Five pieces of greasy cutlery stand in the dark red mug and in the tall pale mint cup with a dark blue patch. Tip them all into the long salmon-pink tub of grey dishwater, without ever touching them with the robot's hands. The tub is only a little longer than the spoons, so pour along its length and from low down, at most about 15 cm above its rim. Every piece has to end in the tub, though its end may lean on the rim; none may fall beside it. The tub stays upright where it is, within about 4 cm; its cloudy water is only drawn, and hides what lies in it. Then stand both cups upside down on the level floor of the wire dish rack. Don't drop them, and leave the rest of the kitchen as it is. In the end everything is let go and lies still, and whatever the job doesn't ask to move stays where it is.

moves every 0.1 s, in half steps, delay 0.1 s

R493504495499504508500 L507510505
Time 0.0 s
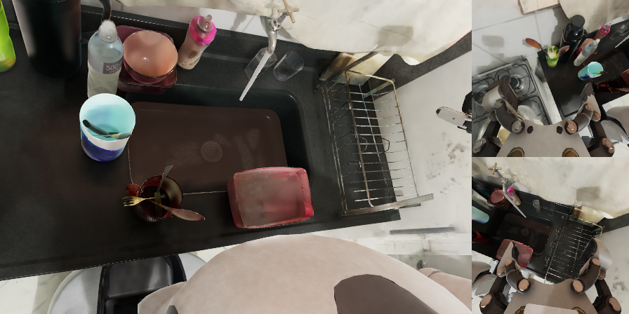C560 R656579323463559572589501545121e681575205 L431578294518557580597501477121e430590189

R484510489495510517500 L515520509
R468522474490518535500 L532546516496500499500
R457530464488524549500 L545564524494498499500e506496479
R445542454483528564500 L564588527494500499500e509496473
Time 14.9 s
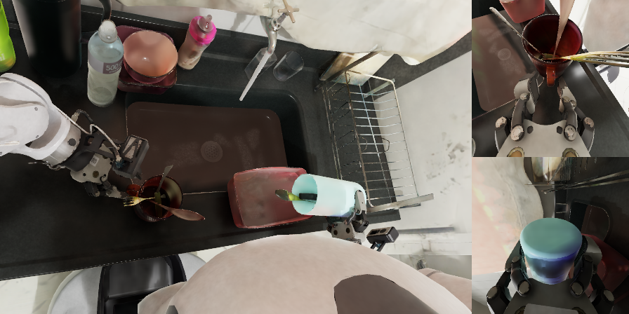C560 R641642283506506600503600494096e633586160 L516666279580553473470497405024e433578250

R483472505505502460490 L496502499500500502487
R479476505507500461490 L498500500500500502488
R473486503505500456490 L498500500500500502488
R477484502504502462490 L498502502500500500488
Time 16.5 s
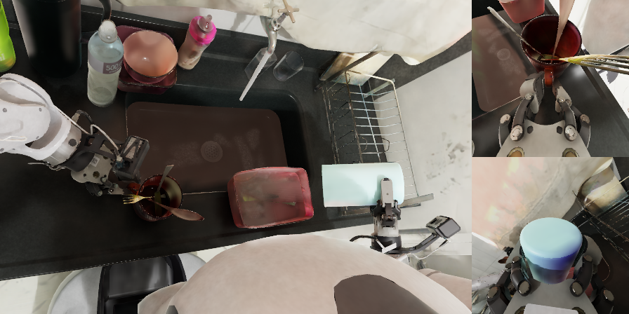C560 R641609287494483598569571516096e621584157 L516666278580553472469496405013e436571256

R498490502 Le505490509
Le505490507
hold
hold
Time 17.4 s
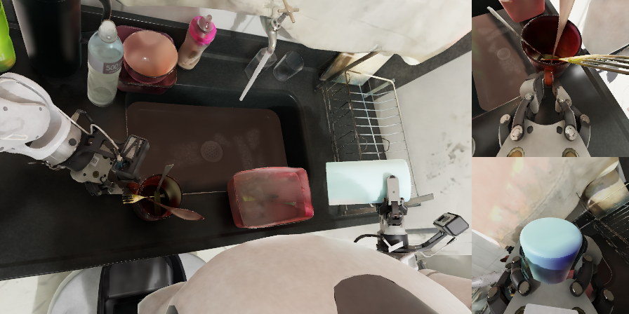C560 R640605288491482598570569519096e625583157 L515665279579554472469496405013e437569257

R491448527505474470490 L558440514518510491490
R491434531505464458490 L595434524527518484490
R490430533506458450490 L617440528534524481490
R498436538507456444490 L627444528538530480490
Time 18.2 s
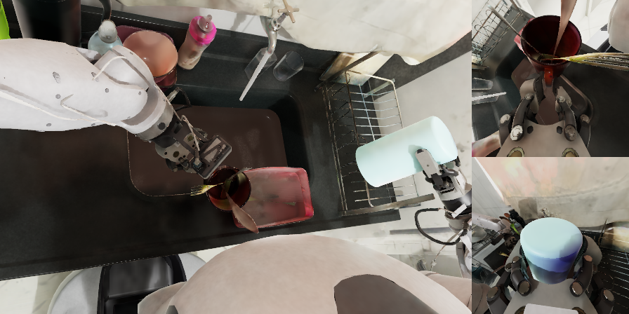C560 R640582303440499580578520559096e661576175 L553647291580552470446541427013e451567271

R578506601500502478490 L626462546534520492490
R586528600498514489490 L625472550535516496490
R587534596498520498490 L625474550535514498490e601512536
R585544594500524502490 L619482543533516498490e601516525
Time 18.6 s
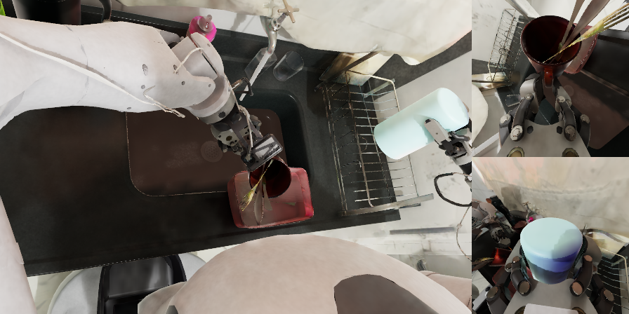C560 R655585322442509581581509558096e675575192 L577641303578557474439560447013e469569280

R585548594502528502490 L614486536529516495490
R581548595508528501490 L589492523525518496490
R579546597513526498490 L571494514523522496490
R562566586517520495490 L543496507517518497490
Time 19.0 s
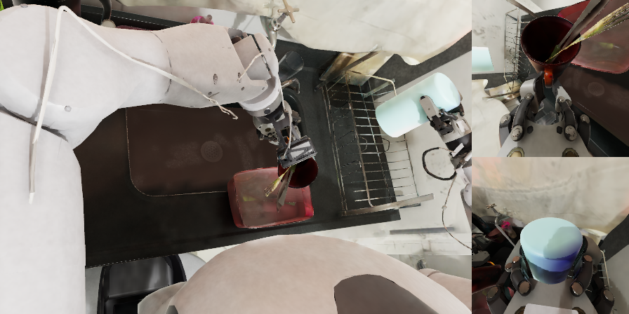C560 R672594340458505591591508541096e681577207 L597639310576560476435570469013e488570283

R548584575520516491490 L524498500511512498490
R527604545510508491490 L509498497504506499490
R512608524503504494490 L505496497
R504594511 L503494496
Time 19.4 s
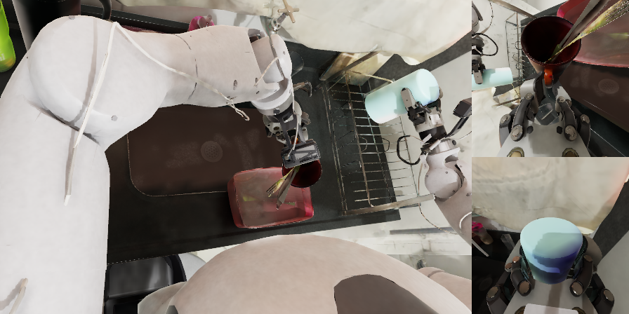C560 R680610352467494594594501533096e684575224 L602639311575561475434572479013e494570284

R501582504 L503494496
R502554502 L503496496
R502540502 L503496496
R504518503 L503496496
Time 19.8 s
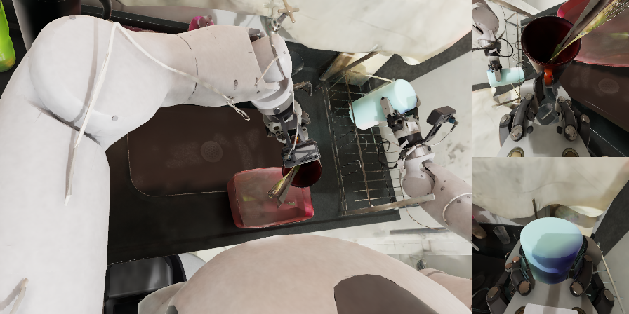C560 R680623352468495594595501532096e683573237 L602639311575561475434572479013e494570284

R504508501 L502496498
R506500501
R506500501
R506498501
R508498501
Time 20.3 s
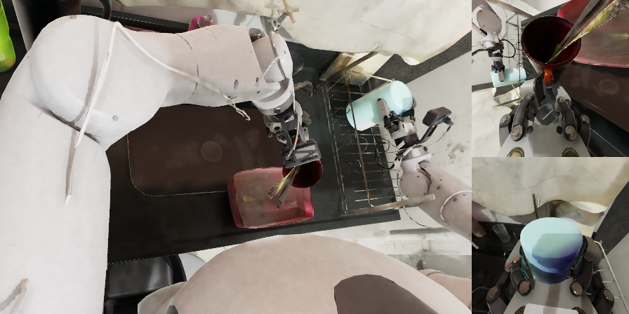C560 R680625353467496594594500533096e683573239 L602639311575561475434572479013e494570284

R506498501
hold
hold
R500504500
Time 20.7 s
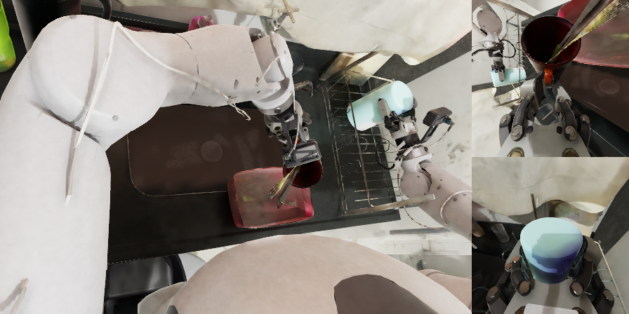C560 R680625353468496595595500532096e683573239 L602639311575561475434572479013e494570284

R500508500
R500510500
R500512500
R500512500
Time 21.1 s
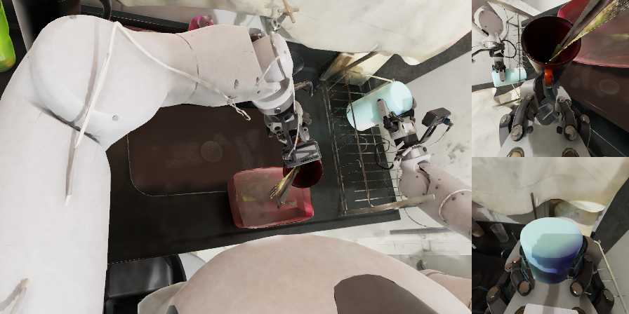C560 R681626353468495595595500532096e683573240 L602639311575561475434572479013e495570284

R498512500
R498516498
R499520496
R497520495
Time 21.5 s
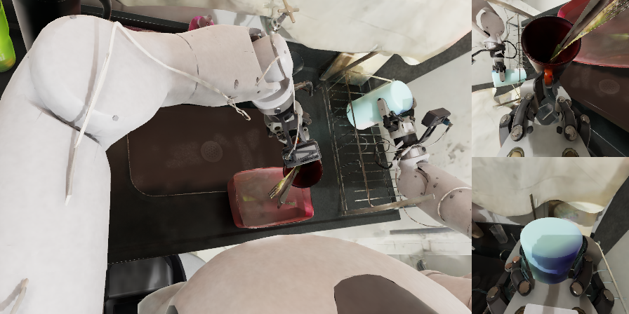C560 R681626353468493595595500532096e682573242 L602639311575561475434572479013e495570284

R500500500500500500490
R500500500
hold
R500504498
R500504498500500500525 L511502498509512497490
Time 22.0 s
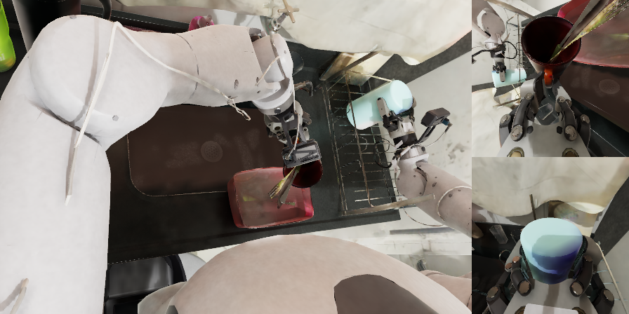C560 R681626354468493595595499532096e682573243 L602639311575561475434572479013e495570284

R500504498500500500525 L521504495517526495490
R498504500498500500521 L532510489530540493490
R498504500498500500506 L537514486537546488490
R504494487 L532510481539546484490
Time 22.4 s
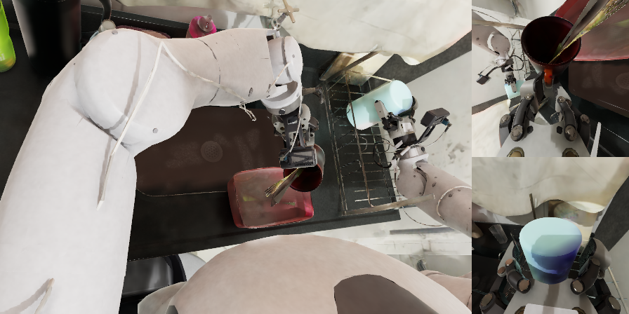C560 R681626354468493595595500532119e682573242 L608638309573561468437578506013e502570283

R508490475 L522508477540542480490
R516472456498500502500 L509506473539534476490e484508501
R516454442496500501500 L499502471535528474490e464508506
R512442429489502502500 L493498472530522469490
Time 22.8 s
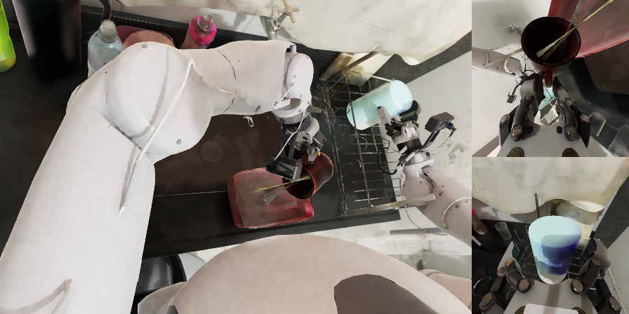C560 R681624347466496594594499534119e683574232 L614638305572559464458579545013e506570282

R499444423479500503500 L490500474530518469490
R479456419467494504500 L484504475527512470490
R467476419459490503500 L480502476523504471490
R451484421455484502500 L477506478523500471490
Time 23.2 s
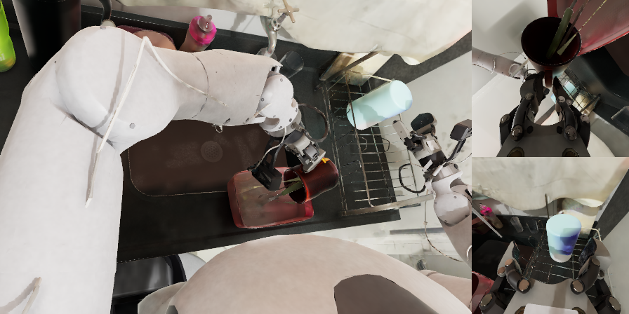C560 R678616333463515592593509536119e681575206 L613635300582548468483573566013e497571283

R442486421451480504500 L476508474523498471490
R433478428452474506500 L480508476520496477490
R428472433454468508500 L483506481516496478490e461528493
R425466442456462511500 L518500501513496482490e497532495
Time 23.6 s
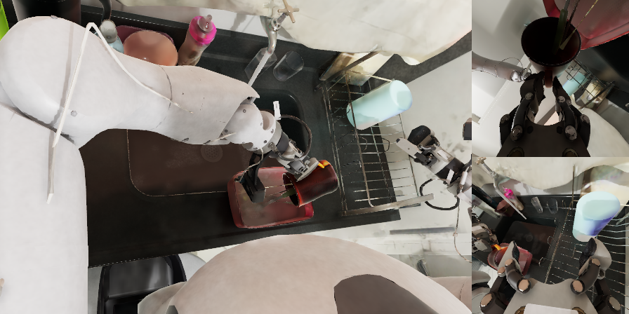C560 R666613318447542574585528544119e678566198 L610634296590536476495563578013e488573283

R424460448459460513500 L550494517511496486490
R424462459465462514500 L548484514511498484490
R429466464467464513500 L527486507509498483490
R434474468474470512500e514508539 L504474503509498485490
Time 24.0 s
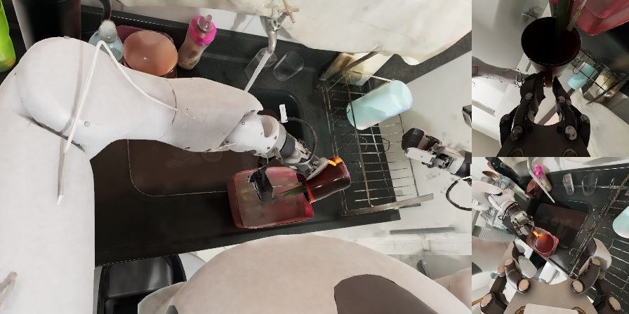C560 R650605308426552543567551554119e680558204 L617632298595526481501556583013e490577283

R441478476480474511500e510516534 L493454495509498485490e485472506
R454486484486482508500 L487440496506498487490e481456507
R469494493493488503500 L485438495508500489490
R485500493496494501500 L488450500506498491490
